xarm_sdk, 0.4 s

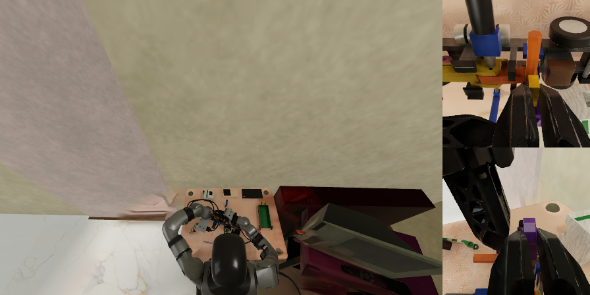R 306 65 120, 37 92 -13, 93 -37 4, 8. L 294 98 99, 25 -13 -96, 38 93 -3, 6. Camera -55 50 1145, 64 0 -77, 2 -100 2
right.set_servo_cartesian([305.9, 65.4, 120.0, 165.3, -82.0, 83.2])
right.set_gripper_position(90)
left.set_servo_cartesian([293.9, 98.0, 98.5, -178.4, 16.1, 158.3])
left.set_gripper_position(69)

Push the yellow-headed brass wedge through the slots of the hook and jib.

right.set_servo_cartesian([305.8, 65.5, 120.2, 164.9, -82.1, 83.4])
right.set_gripper_position(198)
left.set_servo_cartesian([295.6, 98.0, 99.4, -178.4, 16.4, 158.4])
left.set_gripper_position(0)
